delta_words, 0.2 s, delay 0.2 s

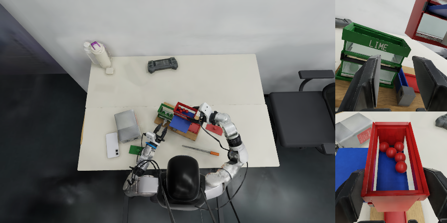R 119 878 309, -80 47 38, 45 6 89, 58. L -28 981 269, 49 -6 87, 81 -33 -49, 33. Camera 1104, 0 94 34, 100 1 0

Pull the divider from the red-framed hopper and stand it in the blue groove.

R right 32 down 17 near 17 tipaway 3 ccw 1 tipleft 1 close 40 L right 5 down 4 near 7 tipnear 7 cw 3 tipright 7 open 1
